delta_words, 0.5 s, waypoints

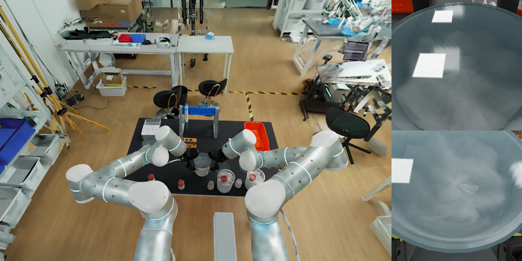R 94 1151 720, -53 84 3, 5 -1 100, 77. L 0 1150 724, 51 86 -1, -2 0 -100, 78. Camera 1269, 0 75 67, 100 0 0

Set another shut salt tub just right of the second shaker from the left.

R left 49 down 15 near 91 ccw 1 close 1 L left 39 down 13 near 91 cw 1 close 2
